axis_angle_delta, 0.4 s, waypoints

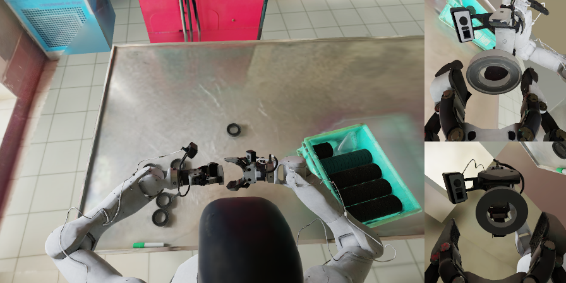R 397 -24 235, 12 98 -17, -71 -4 -71, 102. L 395 0 230, 5 -100 -2, -70 -5 71, 75. Camera 72 38 1096, 47 -2 -88, -6 -100 -1

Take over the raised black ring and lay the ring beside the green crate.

right position: -0.1 0.9 0.1; rotation: 0.53 -0.55 0.65 0.3; gripper: 10.2
left position: 0.1 -0.7 0.5; rotation: -0.92 -0.19 0.35 1.4; gripper: 6.0
